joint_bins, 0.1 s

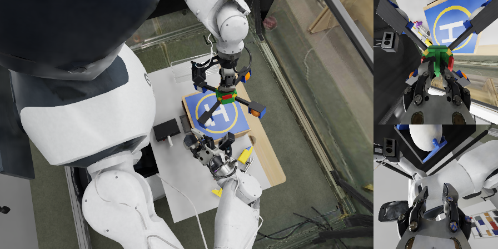R joints 10 -19 -41 -110 86 1 68, 208 -113 382, -34 94 -6, -56 -26 -79, 36. L joints -15 -59 11 -97 137 -38 52, 387 10 367, -6 -37 -93, 25 89 -37, 10. Camera 145 -257 1072, 8 25 -96, 95 -32 0

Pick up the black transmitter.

125 128 127 128 126 124 127 77 129 126 129 129 128 125 126 0
